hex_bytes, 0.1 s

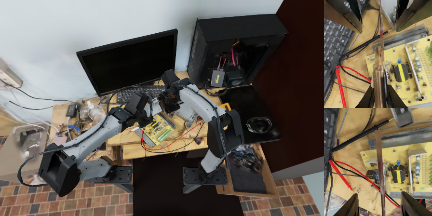R 21 752 450, -31 94 16, 48 30 -83, 43. L -49 741 406, 36 79 50, 47 30 -83, 14. Camera 893, 1 86 51, 100 -2 0

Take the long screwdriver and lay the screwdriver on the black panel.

7FA7FF80680080080092A800800800800800800FFF
